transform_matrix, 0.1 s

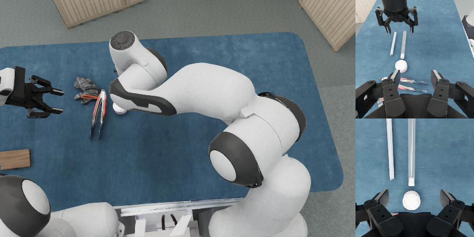R 482 109 166, 0 0 -100, -99 -11 0, 85. L 389 347 287, 9 -70 -71, -99 -11 -1, 52. Camera 15 -27 1162, 34 -1 -94, -1 -100 1
right matrix: 0.109 -0.994 0.002 0.482 -0.994 -0.109 -0.003 0.109 0.003 -0.002 -1.000 0.166; gripper: 0.085
left matrix: 0.069 -0.994 0.087 0.389 -0.704 -0.111 -0.702 0.347 0.707 -0.012 -0.707 0.287; gripper: 0.052

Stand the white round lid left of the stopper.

done
